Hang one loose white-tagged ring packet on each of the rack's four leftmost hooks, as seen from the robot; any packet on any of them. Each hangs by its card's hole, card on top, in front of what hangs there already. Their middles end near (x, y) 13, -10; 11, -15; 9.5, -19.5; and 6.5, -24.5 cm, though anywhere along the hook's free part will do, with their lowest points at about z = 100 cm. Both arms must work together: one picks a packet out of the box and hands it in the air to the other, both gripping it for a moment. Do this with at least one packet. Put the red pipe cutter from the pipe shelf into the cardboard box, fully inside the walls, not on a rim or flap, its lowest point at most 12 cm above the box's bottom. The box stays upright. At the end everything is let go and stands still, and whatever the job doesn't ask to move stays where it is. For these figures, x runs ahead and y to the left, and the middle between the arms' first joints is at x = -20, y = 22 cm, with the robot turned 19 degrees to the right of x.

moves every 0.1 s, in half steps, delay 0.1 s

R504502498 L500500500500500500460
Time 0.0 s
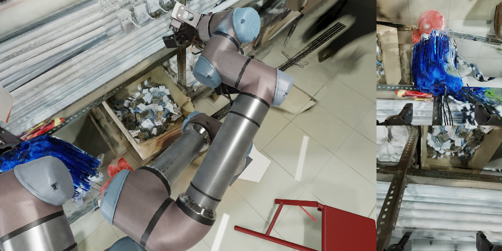C562 R489623407439553559432503427087 L385626295467587536428501430087

R508504497500496500500 L500500500500500500460
R515506495500494503500 L500500500500500500460
R520506494500492503500
R527510492502490504500 L500500500500500500460
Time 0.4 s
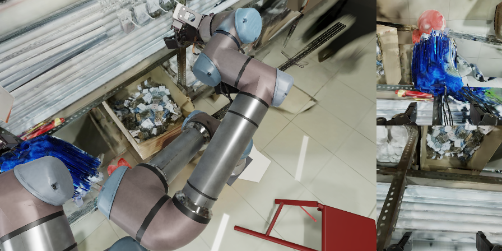C562 R490624407438553558432503426087 L385626295467587536428501430070

R531512491502490504500 L500500500500500500473
R535514489502488504500 L509504505497506503487
R538514489503486506500 L520506511494510506488
R544516486502484507500 L546516527486526512493
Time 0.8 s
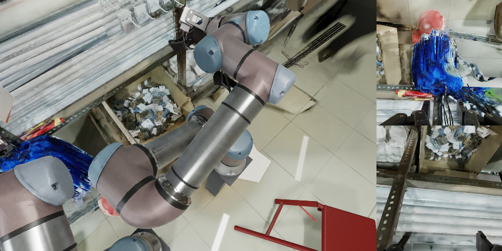C562 R494625406435552556436502423087 L385626295467587536428501431039

R549520483502482507500 L572526541478538517500
R569528477502474510500 L588538562467558526500
R584534473502468513500 L597550578460572533500
R614550462503454517500 L580558590454582539500
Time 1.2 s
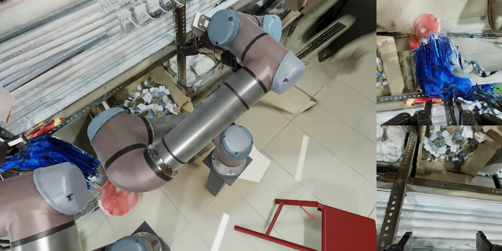C562 R501629404430551550442500419087 L393629300466588533419490443035

R639564453502444521500 L560564596451590542500
R656584441502428527500 L529568600450594544500
R665600434504416531500 L505572602447596544500
R662614428504404534500 L478574604447596544500
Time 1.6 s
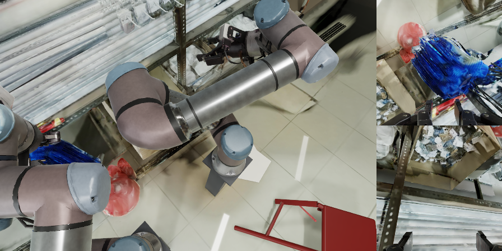C562 R516636399417545533461497408087 L400636311462588529408467479035

R658626427504398537500 L459576604446596545500
R644626430504398537500 L446578603446596545500
R634624435504400537500 L437578603446596545500
R615610444502412532500 L430584599449590542500
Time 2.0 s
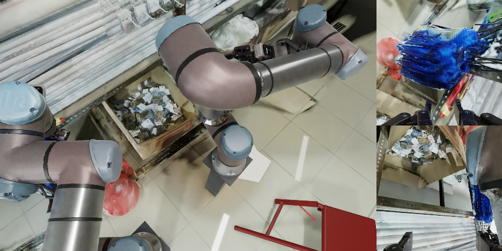C562 R535650390405531496502495400087 L396645324457587525416451525035

R599598451502422527500 L427590596453584538500
R574574463502440521500 L428592581462564531500
R556556473502456516500 L431594567474548522500
R536536482502472510500 L444580547483530515500
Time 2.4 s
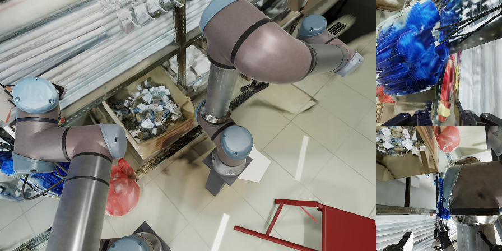C562 R547662384408520465535498406087 L388655335452584525440448561035

R522522491500484506500 L457566531492516509500
R513512495500492503500 L472544518496508504500
R507506498 L483526509
R503502500 L490514504
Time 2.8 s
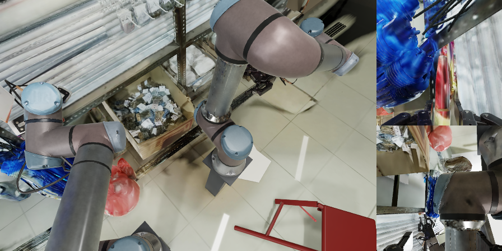C562 R551665382411518457543500410087 L382664340450583525449449569035

L496506502
L497504500
hold
hold
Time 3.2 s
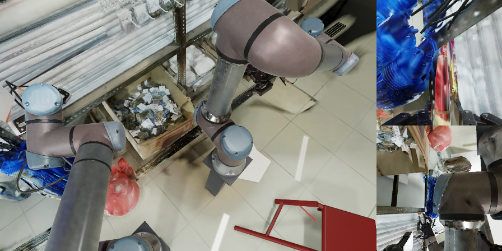C562 R551665382411517457544500410087 L382665340450583525449449569035

L499502499
L497504497
L497504497
L497504497
L497504497499502501500
L497504497
L497504497
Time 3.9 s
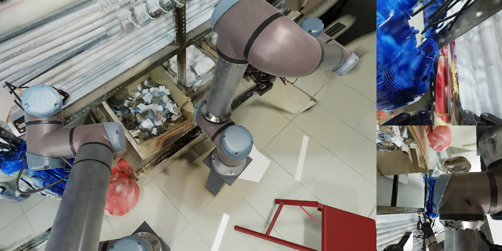C562 R551665382412517457544500410087 L381666340450583525449449569035

L496504499
L497504500
L497506500
L496506502499502501500
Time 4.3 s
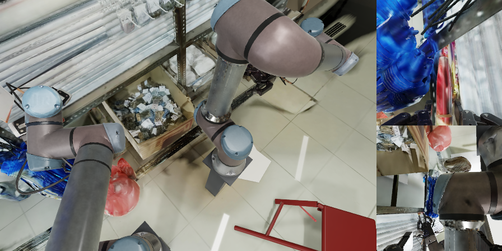C562 R551665382412517457544500410087 L381666340450583525450449570035

L496506502
L496506502
L496504502
L496504502
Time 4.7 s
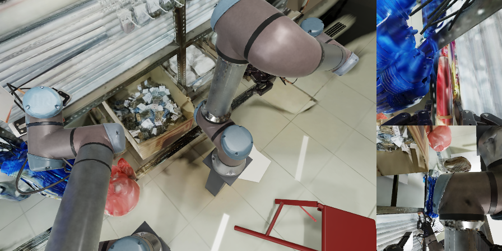C562 R551665382412517457544500410087 L380667340450583525450449570035

L497504503
L497504503
L497506503
L496506502
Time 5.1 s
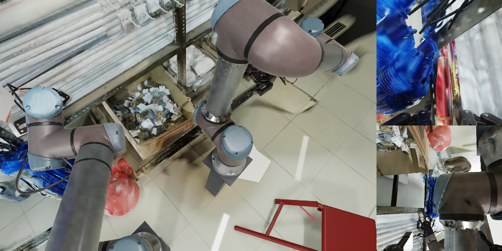C562 R551665382412517457544500410087 L380667340450583525451449570035

L496506502
L497504500
hold
hold
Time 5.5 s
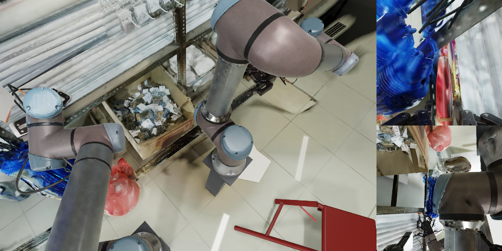C562 R551665382412517457544500410087 L380668340450583525451449570035

hold
hold
L500500500500500500465
L500500500500500500465
L500500500500500500465
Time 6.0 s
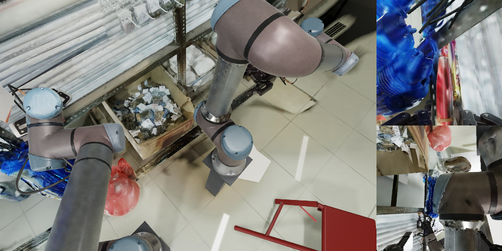C562 R551665382412517457544500410087 L380668340450583525451449570035

hold
L500500500500500500475
L501502499499500499477
L501502499499500499477
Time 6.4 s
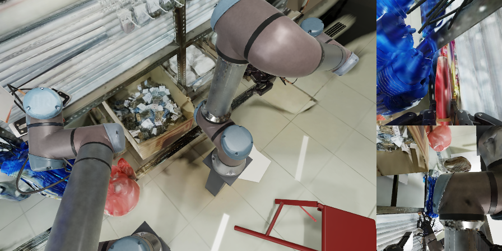C562 R551665382412517457544500410087 L379668340450583525451449570023

L501502499499500499477
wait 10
L503490503
L506480506
L516448512
L522418521
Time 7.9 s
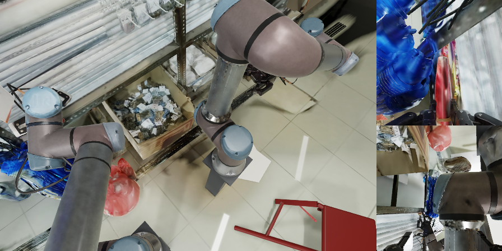C562 R551665382412517457544500410087 L380668340450583524450450571023

L543404527
L562404531
L601428533
L634450534
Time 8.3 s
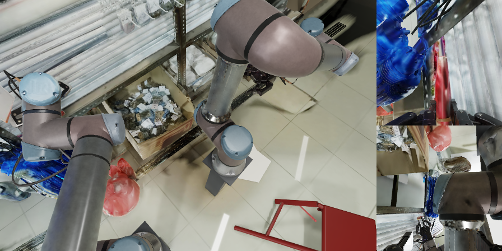C562 R551665382412517457544500410087 L384658343450583524450450571023

L666476537
L689492540
L698520548503502500490
L698544556
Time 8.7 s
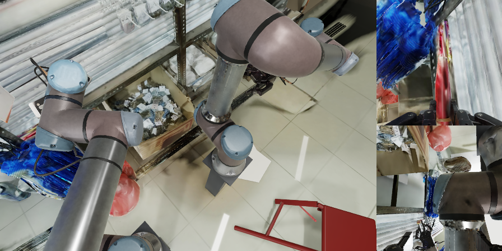C562 R551665382412517457544500410087 L403655348450583524450450571023

L681580565503504497490
L666610573
L647634577503504494490
L636650583503504494490
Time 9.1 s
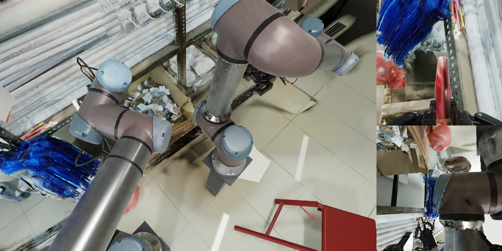C562 R551665382412517457544500410087 L425663355451584525451450571023

L628660583503504494490
L624666585501504493490
L614670587503506491490
L605674590503506491490
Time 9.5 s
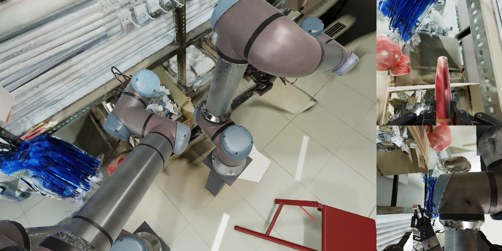C562 R551665382412517457544500410087 L441682366454585527451450571023

L581682594503506491490
L560686599504506490490
L524690603504508490490
L494690605503508489490
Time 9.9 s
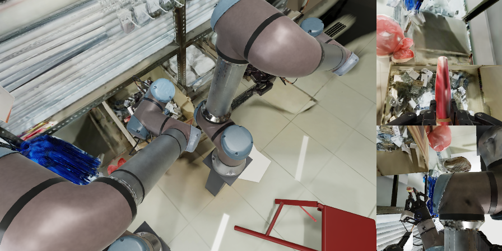C562 R551665382412517457544500410087 L451703377458586529451452572023

L461686607504508487490
L440682606504508487490
L425680605504508487490
L416678602504510487490
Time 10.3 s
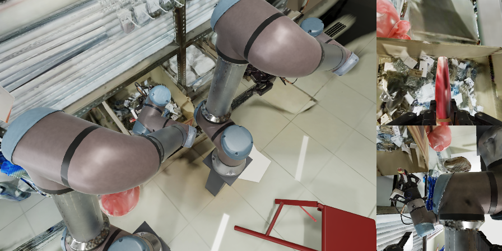C562 R551665382412517457544500410087 L448726389463588531451453573023

L415668604503506491490
L417660604500502497490
L425642605494496506490
L432626606490490513490
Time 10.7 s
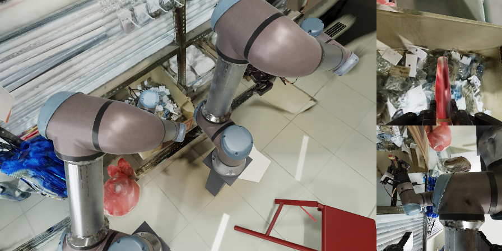C562 R551665382412517457544500410087 L439747402467589532451455574023

L443606600488486519490
L450590593485484524490
L464566576488486521490
L472548559489488517490
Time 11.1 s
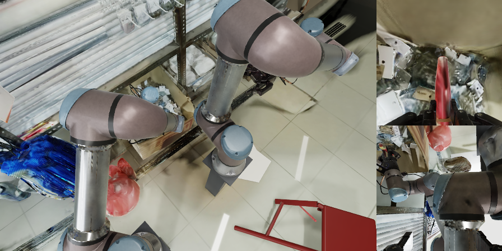C562 R551665382412517457544500410087 L431760414460588526450455574023

L482530539493492513490
L489516526496494507490
L495508514
L497504509
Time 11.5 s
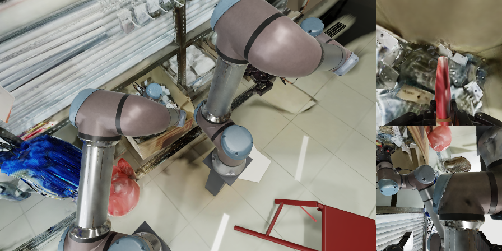C562 R551665382412517457544500410087 L429765419454586522450455574023

L499502504
hold
hold
hold
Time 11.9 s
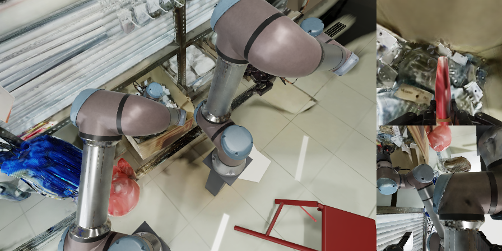C562 R551665382412517457544500410087 L428766420453586521450455574023

L500502503
L500504503
L500506500
L500508500
L500508500
L500508500
L500508500
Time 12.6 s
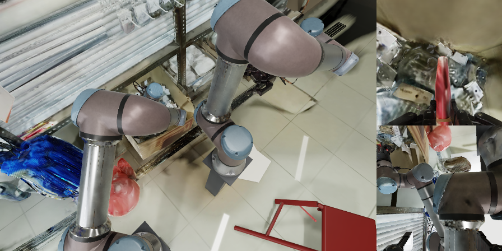C562 R551665382412517457544500410087 L428766420453586521450455573023

L501510499
L501510499
L501510499
L501510499
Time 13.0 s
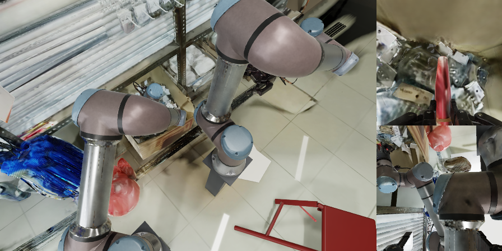C562 R551665382412517457544500410087 L428767420453586521450454573023

L500500500
L500500500
hold
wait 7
L503492500500500500528
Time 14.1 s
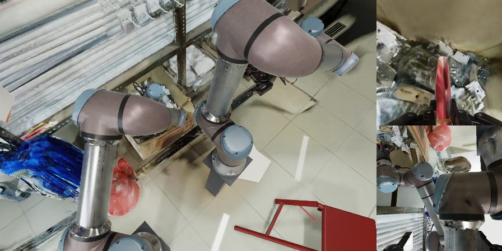C562 R551665382412517457544500410087 L428768420453586521450455574023

L504488498500500500528
L515472495503498497528
L527460492506496497528
L542460496517488485525
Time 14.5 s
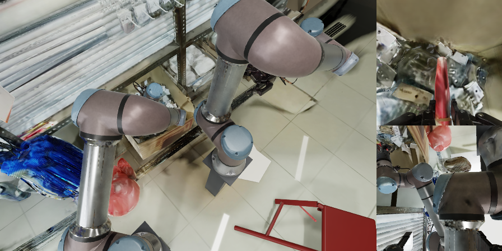C562 R551665382412517457544500410087 L428766420453586521449454573033

L557472499525482474509
L568478513541468457500
L577480527554460444500
L586488540556450429500
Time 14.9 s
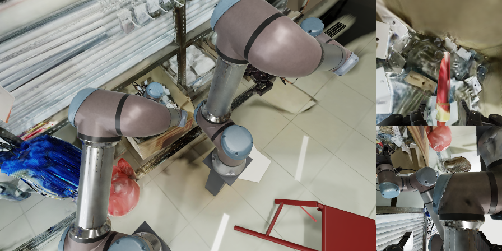C562 R551665382412517457544500410087 L435762420460588527440453564050

L590494550556444421500
L588502562546444414500
L586510569538444411500
L575514566528452419500
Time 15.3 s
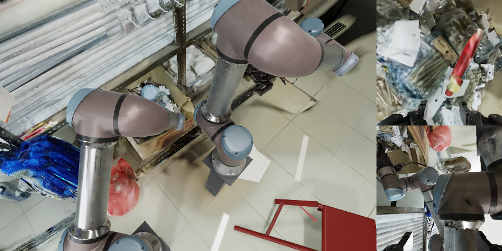C562 R551665382412517457544500410087 L445761426481589541415464538050

L565512565521458426500
L549510553513470443500
L536508540509478456500
L522506526505486472500
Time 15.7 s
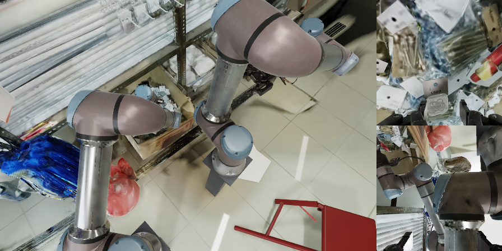C562 R551665382412517457544500410087 L454763434501588548402490519050

L513504515504492484500
L506504508503496491500
L502502504
hold
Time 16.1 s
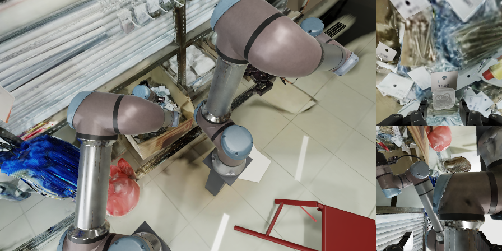C562 R551665382412517457544500410087 L456763436507587549401499515050

hold
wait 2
L500504500
L500506500
L500504500
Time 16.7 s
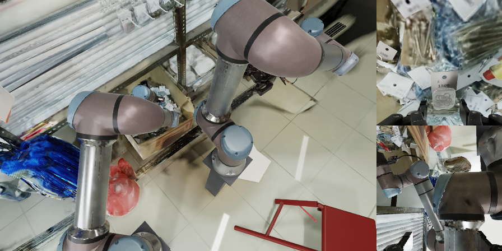C562 R551665382412517457544500410087 L456764436507587550401500515050

L500506500
L500506500
L500504500
L499506499
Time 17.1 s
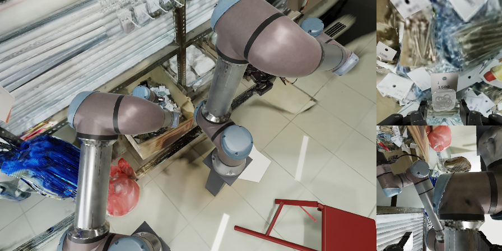C562 R551665382412517457544500410087 L456764436507586550401500515050

L499506499
L499506499
L499506499
L500506500
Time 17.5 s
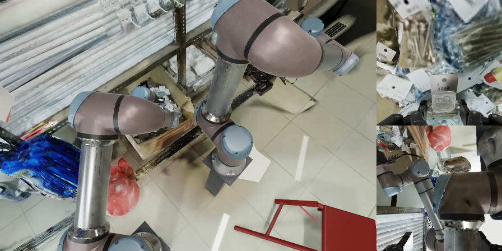C562 R551665382412517457544500410087 L456765436507586550401500515050

L500506500
L500506500
L500508500
L500508500500498500500
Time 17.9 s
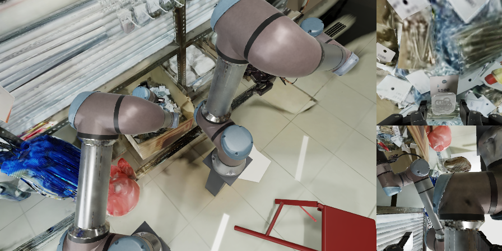C562 R551665382412517457544500410087 L455766436507586550401500515050

L500508500
L500508500
L500508500
L500508500
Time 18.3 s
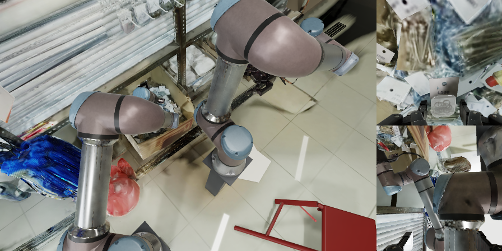C562 R551665382412517457544500410087 L455767436507586550401500514050

L501508501
L501508501
L501506501
L501506501
